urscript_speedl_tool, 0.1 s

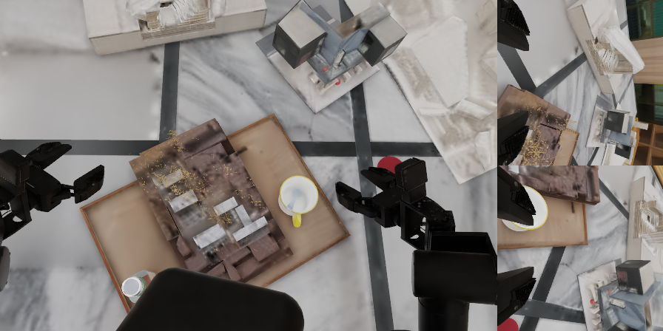R 299 810 234, -36 69 63, 89 6 45, 60. L -304 803 276, 46 50 73, 86 -3 -52, 82. Camera 1020, 7 95 30, 100 -7 0

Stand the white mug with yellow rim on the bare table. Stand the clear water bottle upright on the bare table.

speedl(in_tool([-0.007, -0.019, 0.027, 0.18, -0.11, -0.05]), a=5) # right
rq_move(92) # right
speedl(in_tool([-0.080, 0.089, -0.078, -0.22, -0.01, 0.15]), a=5) # left
rq_move(0) # left
